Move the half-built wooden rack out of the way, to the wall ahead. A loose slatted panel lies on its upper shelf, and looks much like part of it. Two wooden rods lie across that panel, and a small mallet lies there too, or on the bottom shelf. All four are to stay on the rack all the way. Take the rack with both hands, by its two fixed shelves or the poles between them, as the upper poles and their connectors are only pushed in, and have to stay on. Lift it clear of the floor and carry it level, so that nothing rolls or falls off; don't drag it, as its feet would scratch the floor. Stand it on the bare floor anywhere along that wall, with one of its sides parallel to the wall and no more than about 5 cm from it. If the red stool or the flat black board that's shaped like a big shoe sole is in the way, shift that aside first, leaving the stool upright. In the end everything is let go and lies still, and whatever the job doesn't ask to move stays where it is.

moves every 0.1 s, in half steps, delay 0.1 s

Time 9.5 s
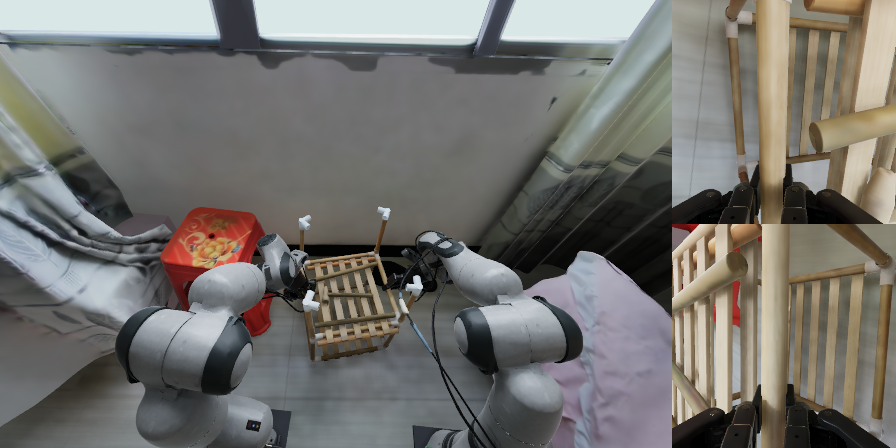C549 R556756389428569494568572514021e591636300 L479757376533594490593469521020e440624288

R477504551502506500490 L478498559498506500490
R477502553502508498490 L480498560498506498490
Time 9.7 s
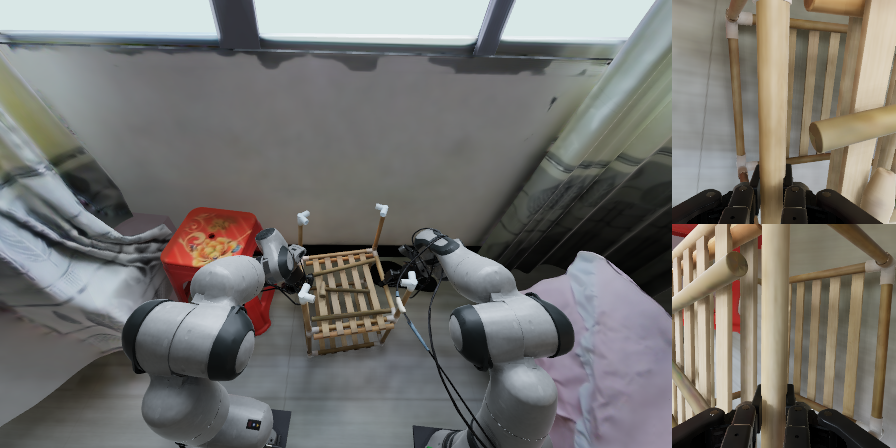C549 R554756393428569496568572512021e590637302 L476757383533594490593470519020e440626293

R479504552500508500490 L480500560498506500490
R481504550500506500490 L484500558498506500490
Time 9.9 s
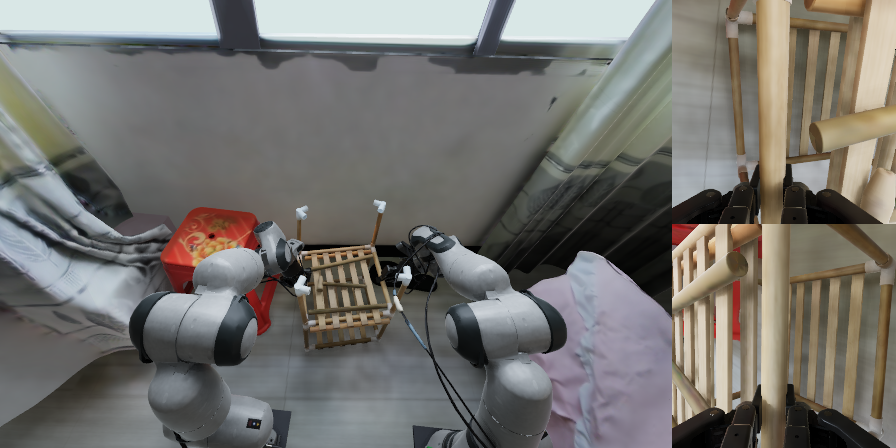C549 R551756398428569497568572511021e588639304 L474757389533594489594469517020e440627299

R483506552500506500490 L486500560498506500490
R485504554502506500490 L486498562498508498490
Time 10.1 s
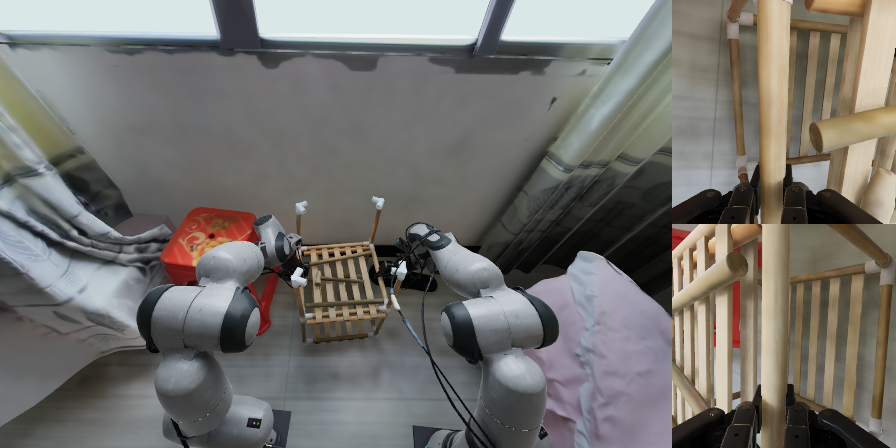C549 R550757403428569499569572509021e587641307 L471757396532594488594470515020e439629304

R487502550502506500490 L490498555500508498490
R489506549502506500490 L492500557498506500490
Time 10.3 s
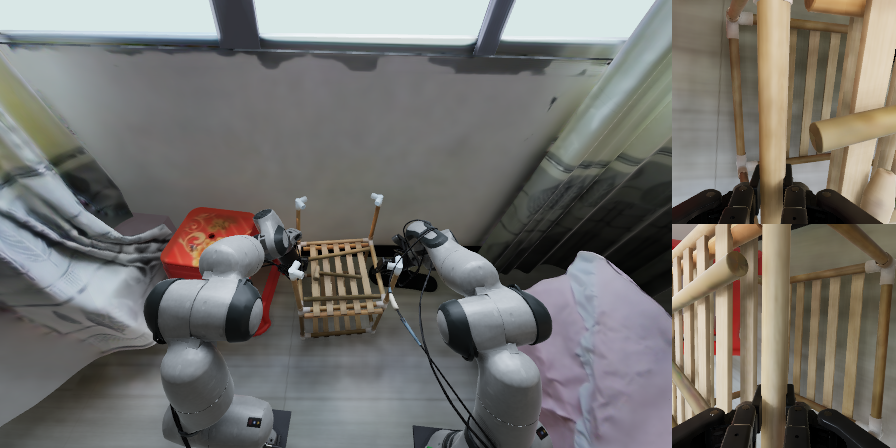C549 R548756408428569500569572508021e587643309 L470757403532594487594469513020e439632309

R491506553500508500490 L494502559498506500490
R492506545500508500490 L495502549
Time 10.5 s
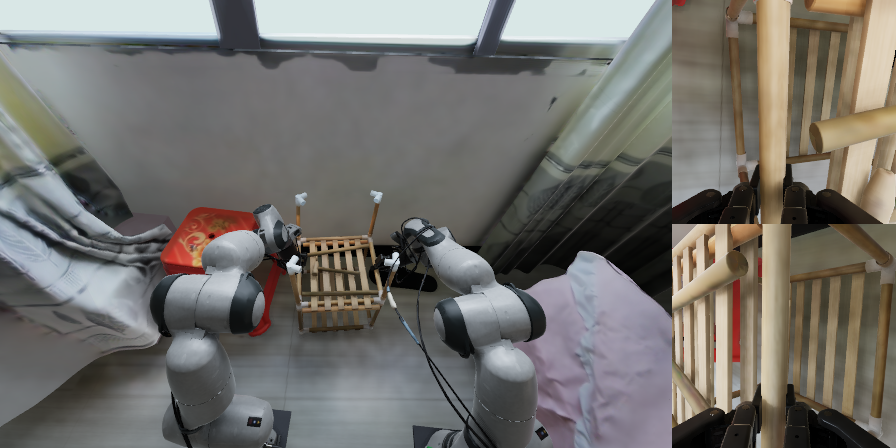C549 R547757412428569502569572507021e586645311 L469757408532594487595470511020e439635314

R493510547500506500490 L497506549498506498490
R494510545502506500490 L499506546
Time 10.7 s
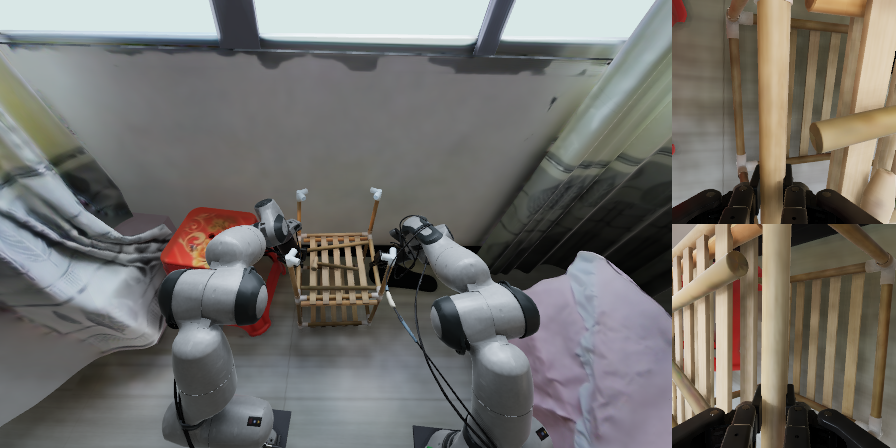C549 R546757416428569503569572505021e585648313 L468758414531594486595470509020e439638319

R498508540502506500490 L500504542500506500490
R499510532 L503504530
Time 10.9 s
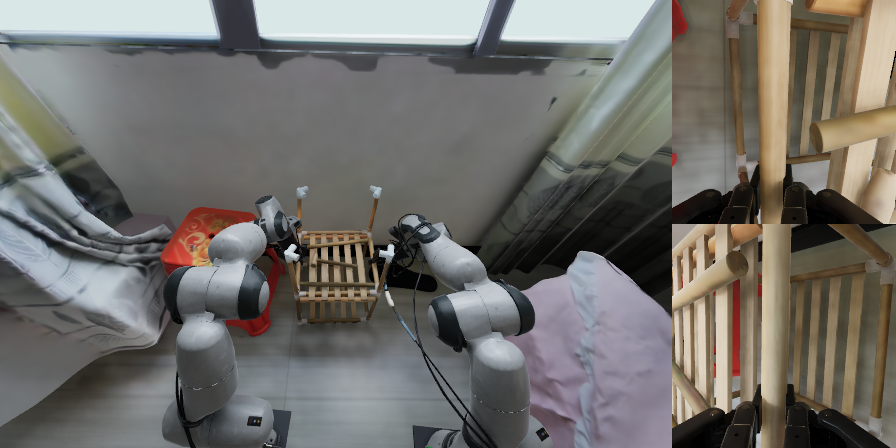C549 R546758421428569504569572504021e585650315 L467759420531594486595469507020e439641322

R499510526500504500490 L502504522498504500490
R499510530 L503506526
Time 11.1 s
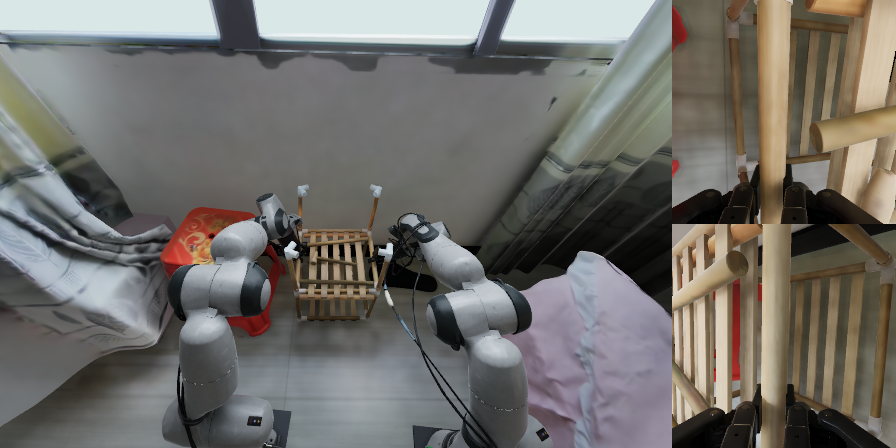C549 R545758423428569505569572503021e585651317 L467759423531594486595470506020e439643325

R500510522 L504506518
R502508518502504500490 L503504510
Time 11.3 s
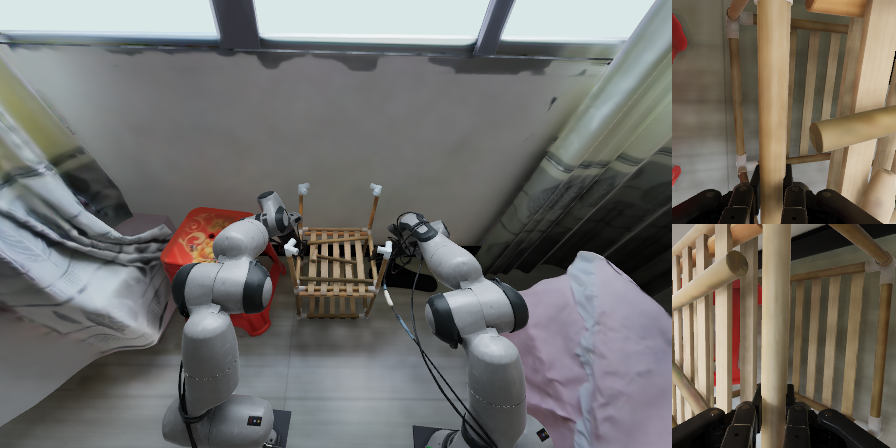C549 R545759425428569505570572502021e585653318 L467760426531594485595470505020e439645327

R502504516 L503500508498502500490
R502506518 L503504512
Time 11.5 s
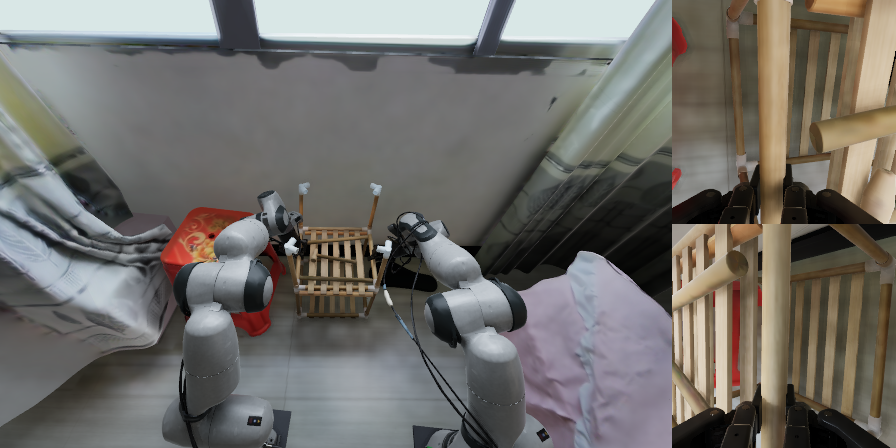C549 R545759426428569506570572502021e585653318 L467760427531594485595470505020e439646329

R502510518 L503506512
R499508514502502502490 L503506508498502500490
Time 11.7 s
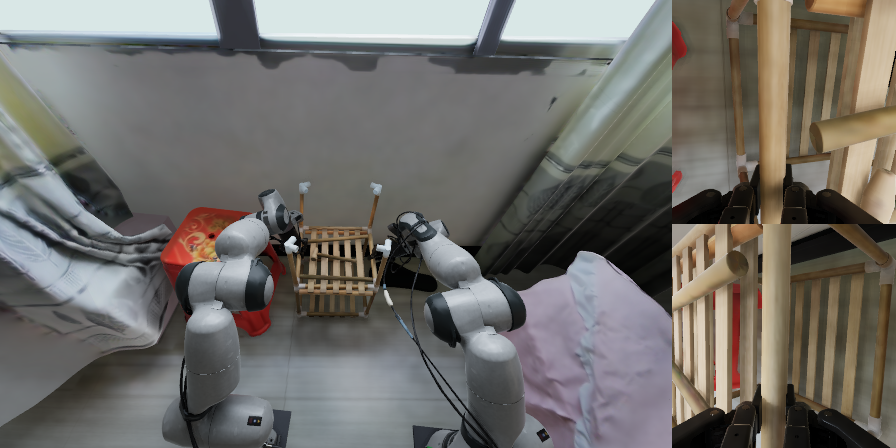C549 R546760427428570506570572502021e585654319 L467760429531594484595470505020e439648330

R499506512 L503502506
R501504514502504500490 L503502506
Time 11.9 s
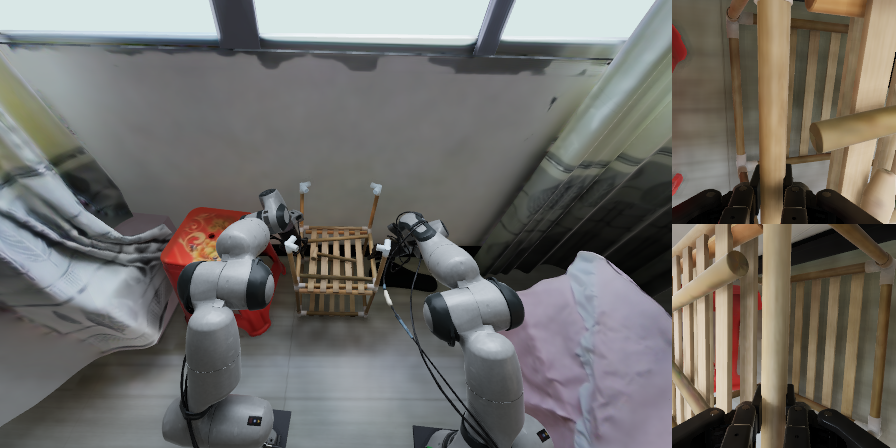C549 R545760428428569506570572501021e585655320 L467761430530594484595470504020e439649331

R501504512 L504504502
R501504510 L504502498
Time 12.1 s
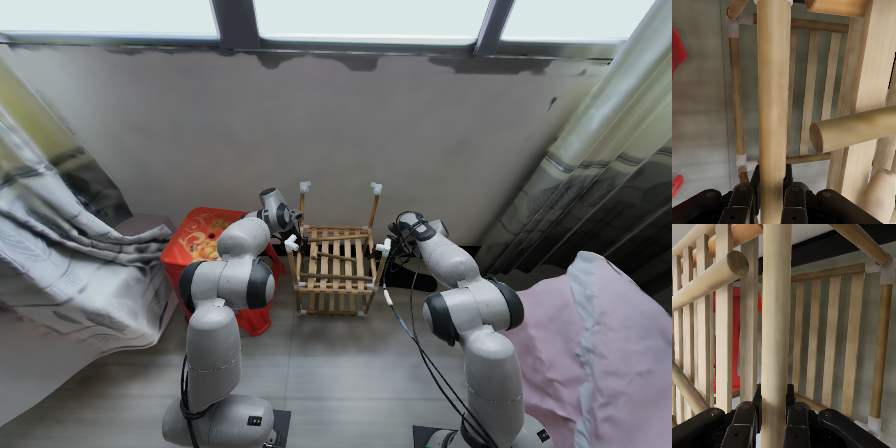C549 R545761428428569507570572501021e585655320 L467761431530594484595470504020e439650332

R501504506 L503500494
R501502506 L503500494
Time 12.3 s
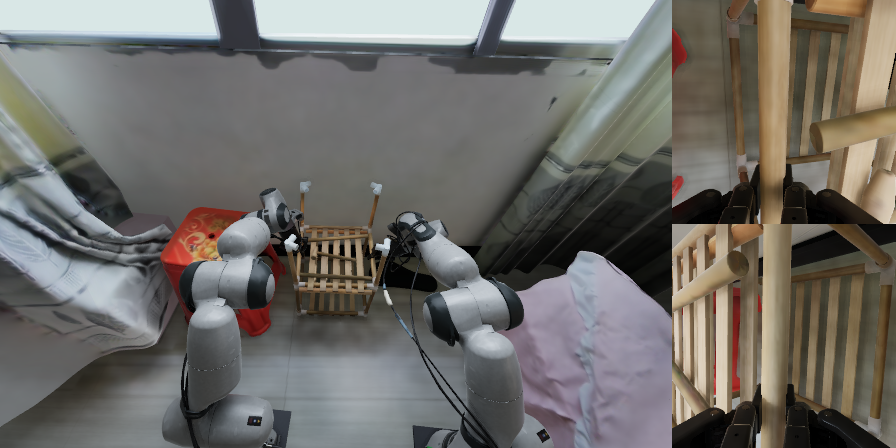C549 R545761429428569507570572501021e585655320 L467761431530594484595470504020e439650332

R501504506 L503500494
R501504506 L503500494
R501502506 L504500496
R500502504 L504498496
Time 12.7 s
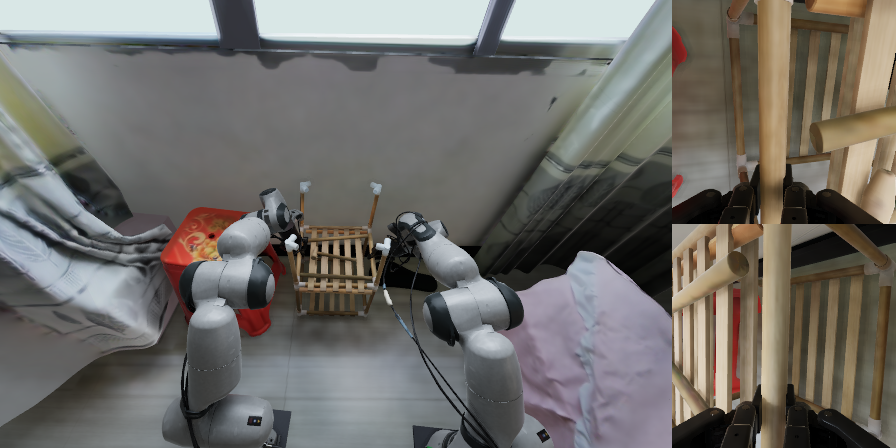C549 R546761429428569508570572501021e585655320 L467761431530594484595470504020e439650332

R500502504 L504498496
L504498496
L502500496
L504500496
R501510508500500502490 L504506498
R501516510 L504510500
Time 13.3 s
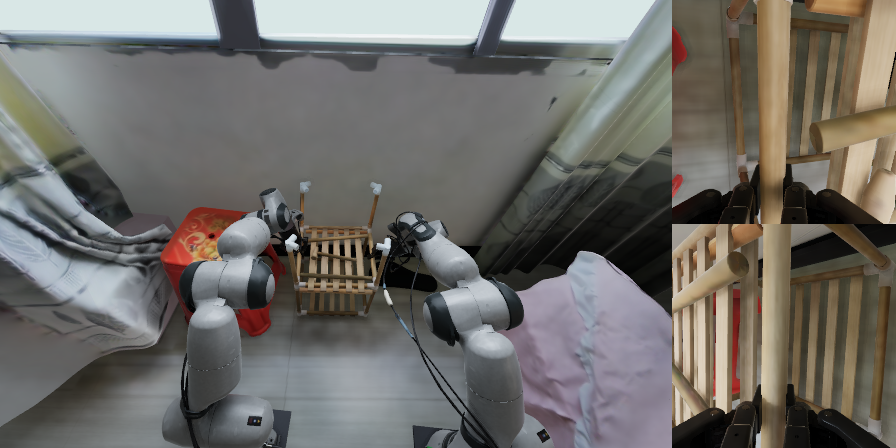C549 R546761429428569508570572501021e585656320 L467762431530594484595470504020e439650332

R501514510 L504510500
R501512506 L502510500
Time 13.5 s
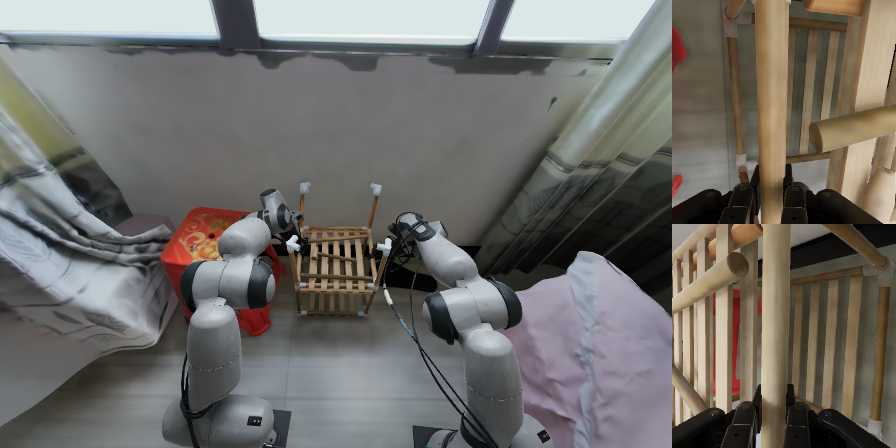C549 R546763430428569508569572501021e585657321 L467763431530594483595470504020e439650332

R499508506500498500490 L502508500
R499514506 L502514500502500500490
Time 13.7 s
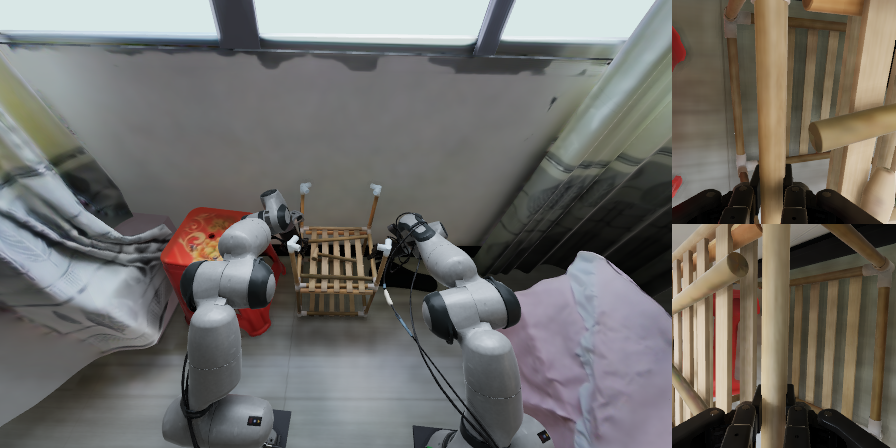C549 R546764430428569507569572501021e585658322 L467763431530594483595470505020e440651333

R500512504 L502512500
R500510502 L504510500
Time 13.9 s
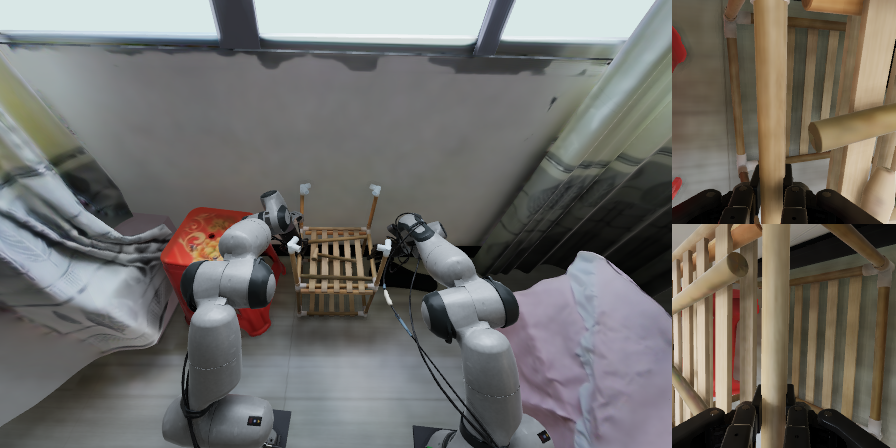C549 R546765431428569507569572502021e585659323 L467765431530594484595470505020e440651333

R500506502 L504508500
R500506502 L502506500
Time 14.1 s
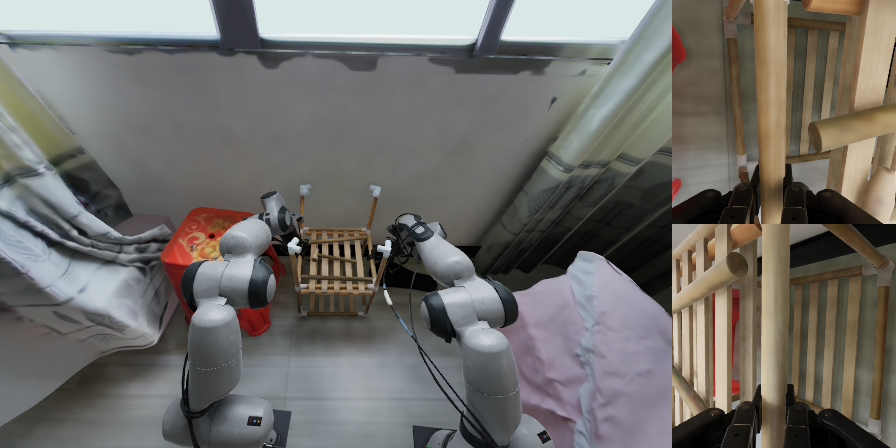C549 R546766431428569507569572502021e585659323 L467765431530594484595470505020e440651333

R500504502 L502504500
L504504500
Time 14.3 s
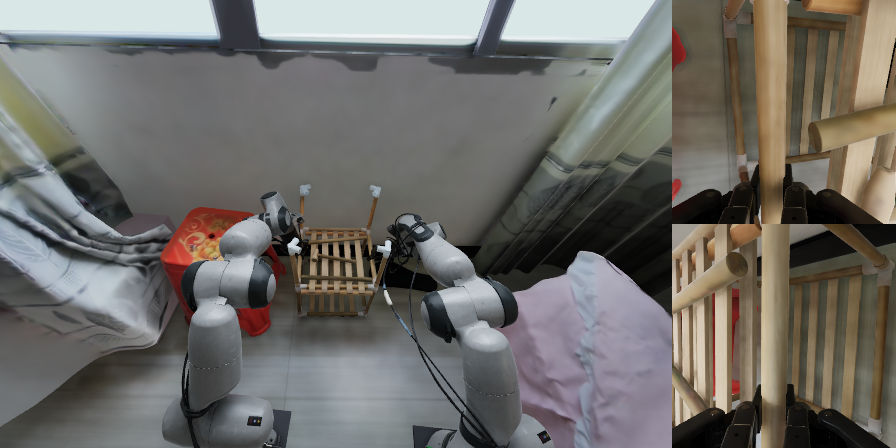C549 R546766431428569507569572502021e585660323 L467766431530594484595470505020e440651333

L502504500
L502504500
L504504500
L502504500
L502504500
R500502502500500500530 L502504500500500500532
R500502502500500500530 L502504500500500500532
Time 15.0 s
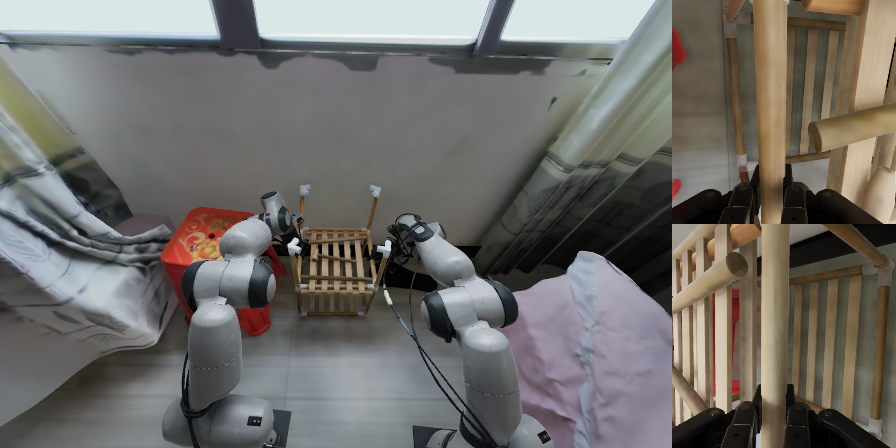C549 R546766431428569507569572502021e585660323 L467766431530594484595470505020e440651333

R500502500500500500530 L502504500500500500531
R506508497500500500523 L496506500500500500523
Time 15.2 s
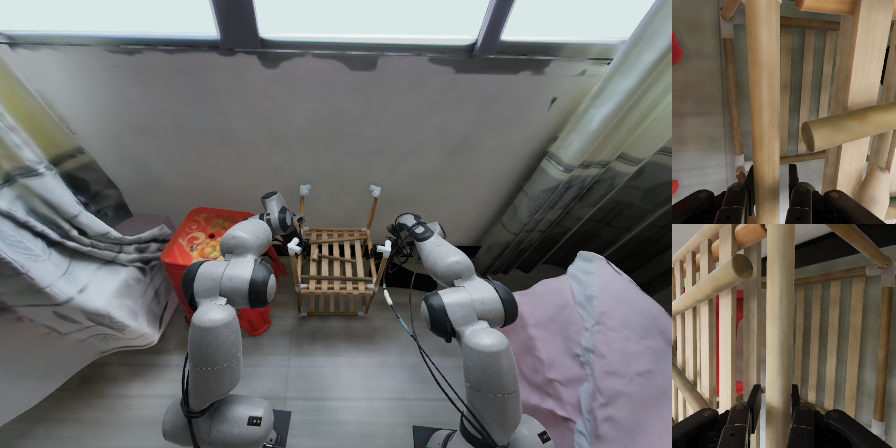C549 R545765431427568507568573502034e585660323 L469765431531594484595470504033e440651333

R508508497500500498513 L492506501500500500514
R506504499 L494504501500500500505
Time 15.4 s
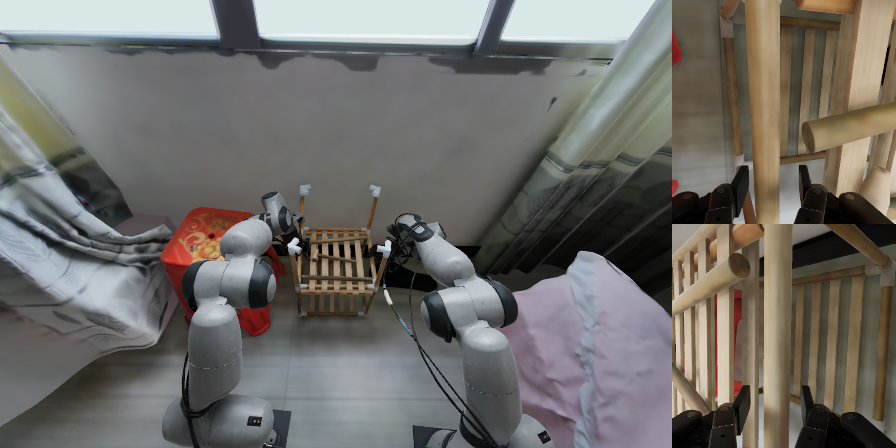C549 R545766431427568507569573502050e585660323 L468766431531594484595470504049e440651333

hold
hold
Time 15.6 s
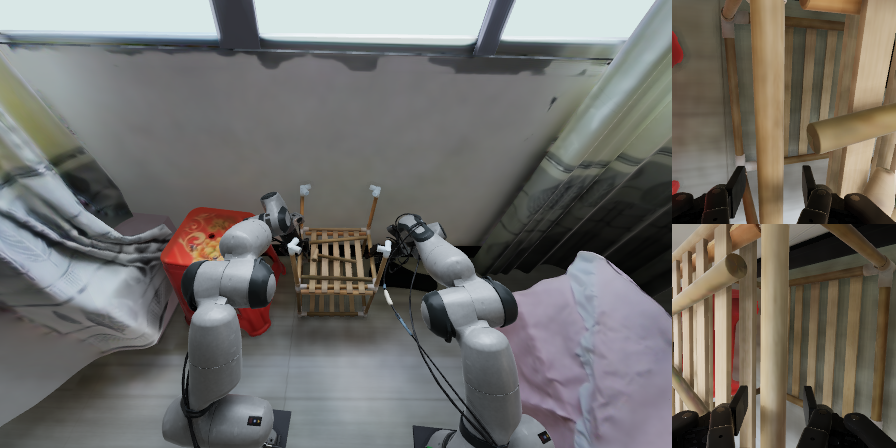C549 R546766431428569507569572502052e586660323 L468766431531594484595470504051e440651333

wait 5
R512488497 L496482500
R526474495 L490464501
R543454486 L487436489
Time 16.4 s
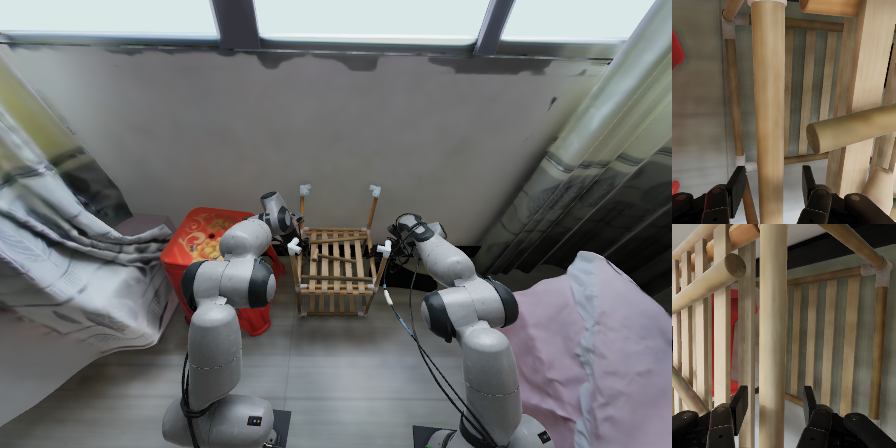C549 R547765431428569507569572502052e586659323 L467764431531594485595470505051e439651332

R552446479 L488424479
R548454475 L495434470
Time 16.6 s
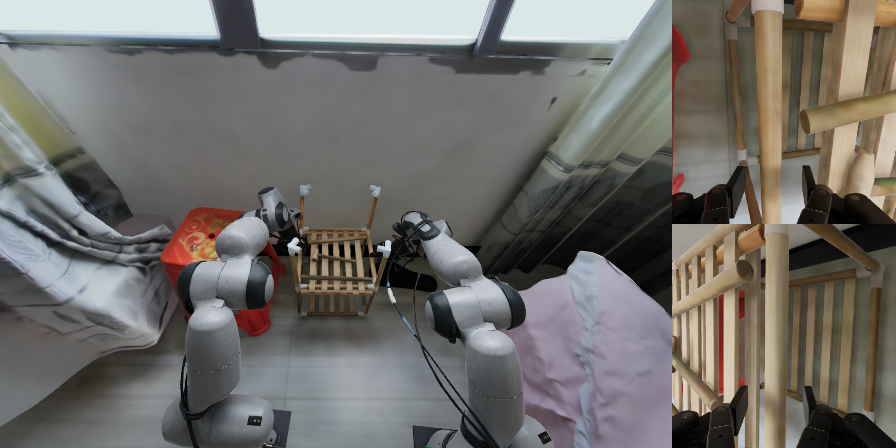C549 R552760429428569507569572502052e588656321 L466757430531594485595470505051e439648330

R538462476 L499450468
R517484486 L500480480
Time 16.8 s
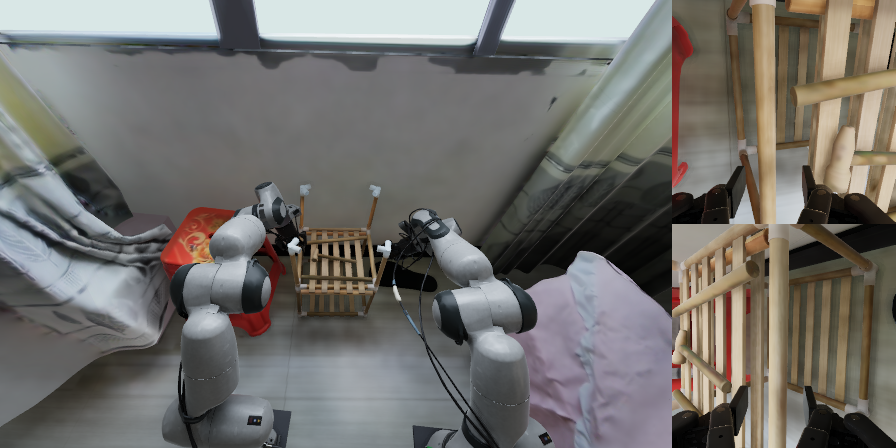C549 R557755427428569507569572502052e590652318 L466750427531594484595470505051e438644326

R504496496 L499494492
R496504500
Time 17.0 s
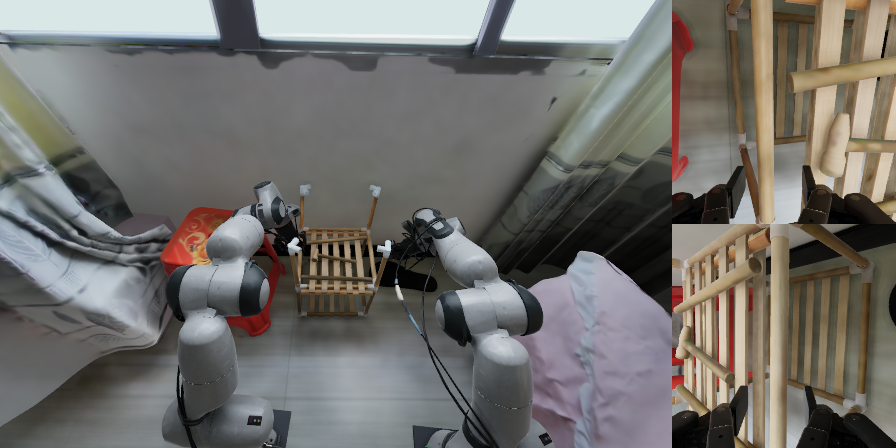C549 R559753426428569507569572502052e591650317 L466748426531594484595470505051e438642324

R498504502
hold
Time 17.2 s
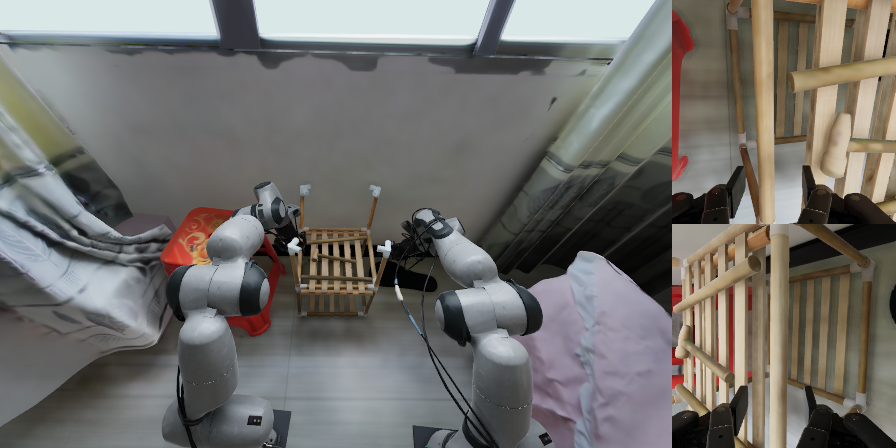C549 R558754426428569507569572502052e590650317 L466749425531594484595470505051e438642324

hold
hold
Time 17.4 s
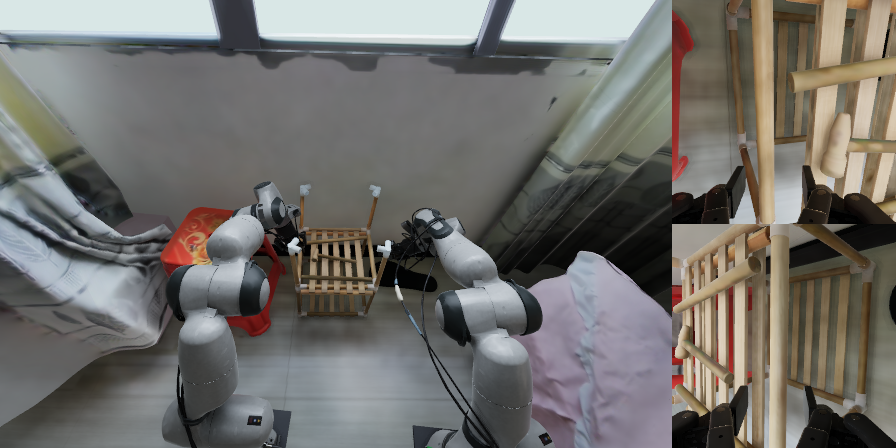C549 R558754426428569507569572502052e591650317 L466749426531594484595470505051e438642324

hold
hold
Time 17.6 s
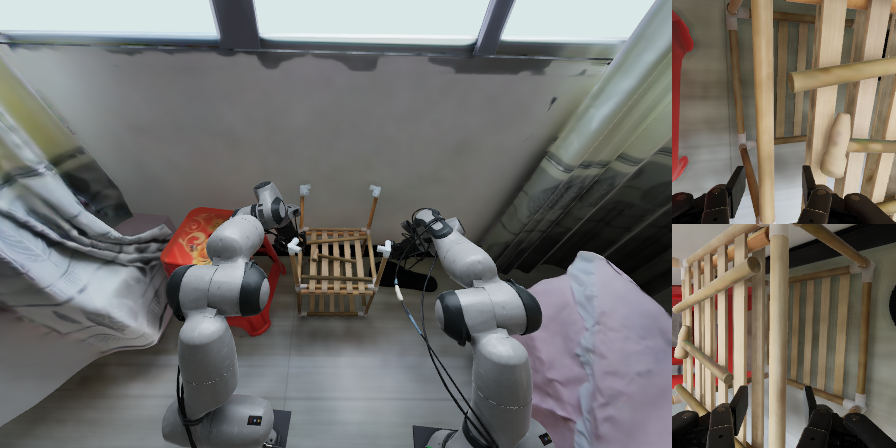C549 R558754426428569507569572502052e591651317 L466749426531594484595470505051e438642324

hold
hold
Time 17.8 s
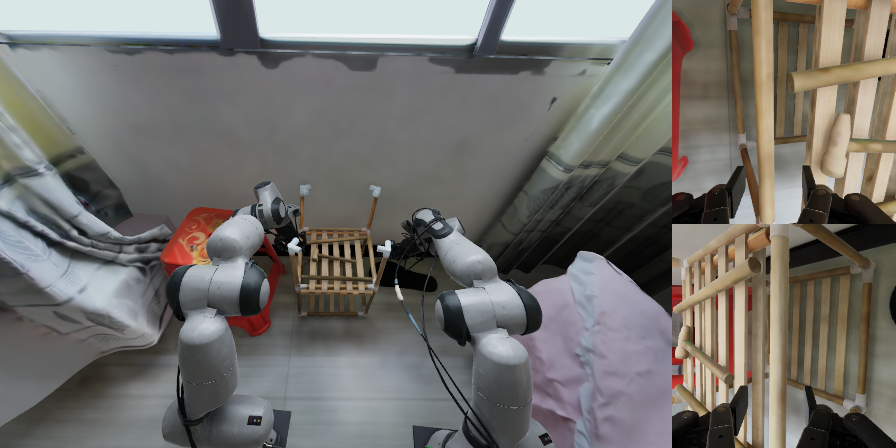C549 R558754426428569507569572502052e591651317 L466749426531594484595470505051e438642324

hold
hold
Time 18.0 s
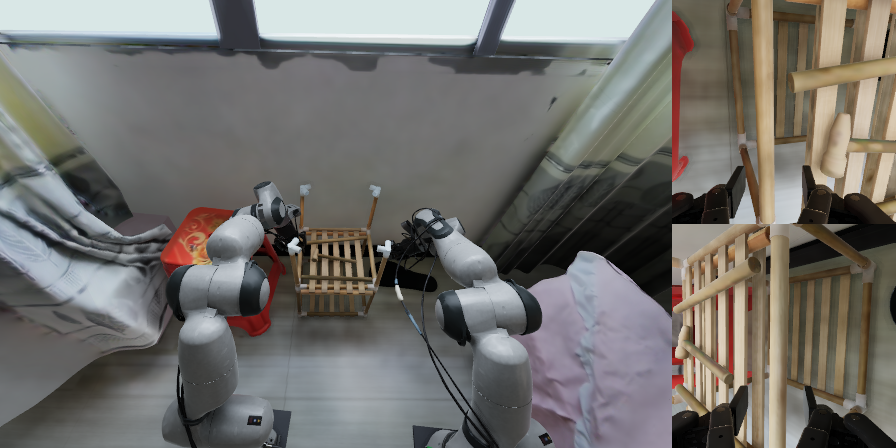C549 R558754426428569507569572502052e591651317 L465749426531594484595470505051e438642324

hold
hold
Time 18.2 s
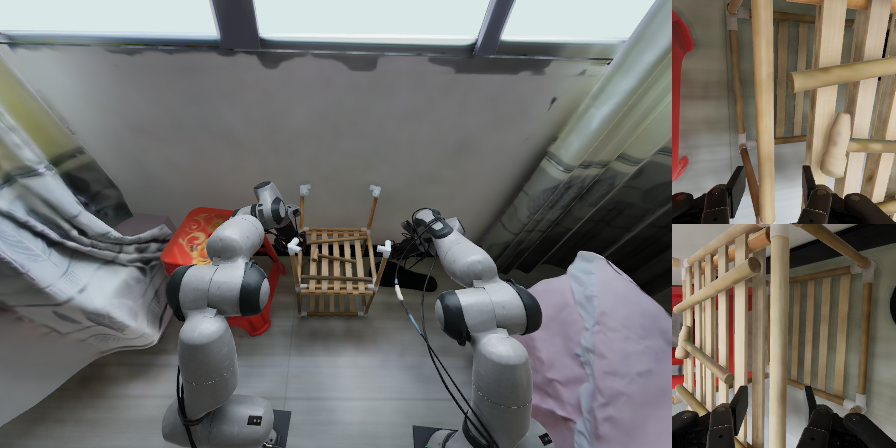C549 R558754426428569507569572502052e591651317 L466749426531594484595470505051e438642324

hold
hold
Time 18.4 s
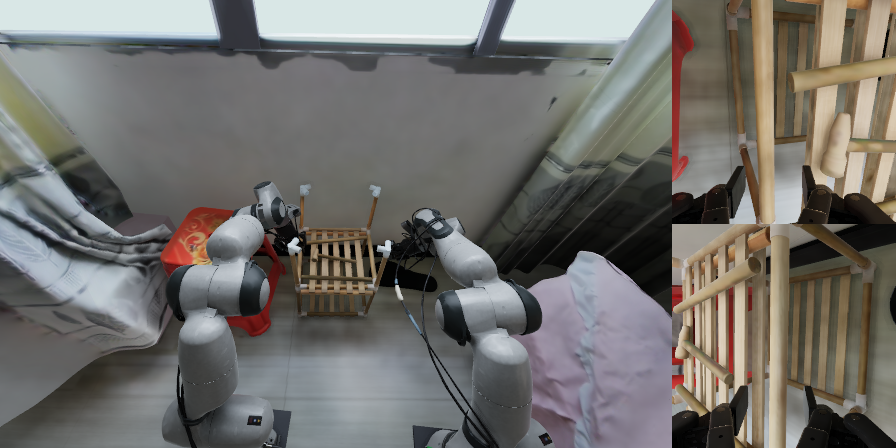C549 R558754426428569507569572502052e591651317 L465749426531594484595470505051e438642324

hold
hold
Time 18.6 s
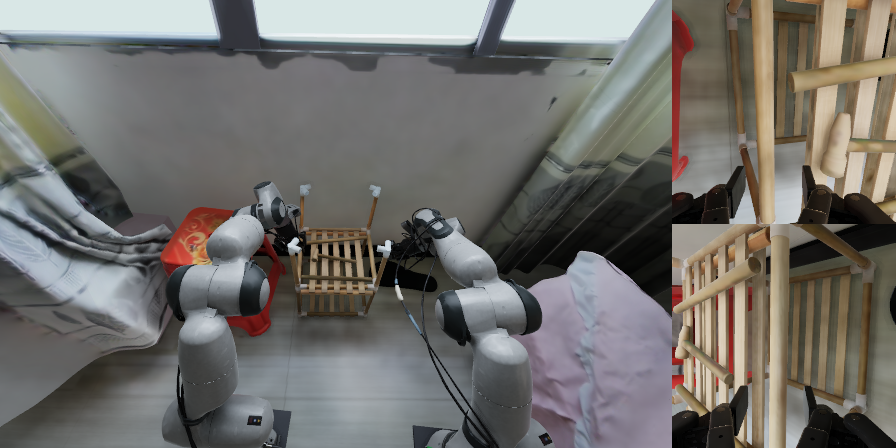C549 R558754426428569507569572502052e591651317 L465749426531594484595470505051e438642324

done
